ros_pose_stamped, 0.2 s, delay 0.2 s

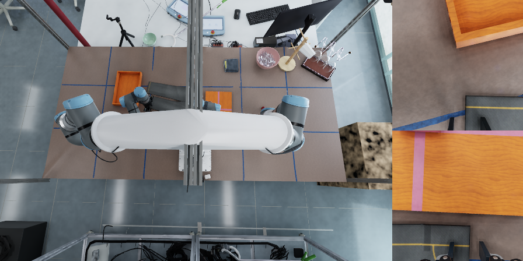R 314 -27 18, -1 0 -100, -100 -2 1, 39. L 394 386 20, 0 0 -100, 96 -27 0, 40. Camera -175 -30 1576, 23 1 -97, 1 -100 -1
right_pose: {position: {x: 0.3140, y: -0.0268, z: 0.0179}, orientation: {x: 0.713, y: -0.701, z: -0.003, w: 0.001}}
right_gripper: {position: 0.0393}
left_pose: {position: {x: 0.3942, y: 0.3856, z: 0.0199}, orientation: {x: -0.796, y: -0.605, z: -0.003, w: 0.000}}
left_gripper: {position: 0.0396}

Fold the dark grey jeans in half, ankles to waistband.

right_pose: {position: {x: 0.3148, y: -0.0261, z: 0.0131}, orientation: {x: 0.713, y: -0.701, z: -0.003, w: 0.000}}
right_gripper: {position: 0.0396}
left_pose: {position: {x: 0.3938, y: 0.3845, z: 0.0139}, orientation: {x: -0.797, y: -0.604, z: -0.002, w: 0.001}}
left_gripper: {position: 0.0392}
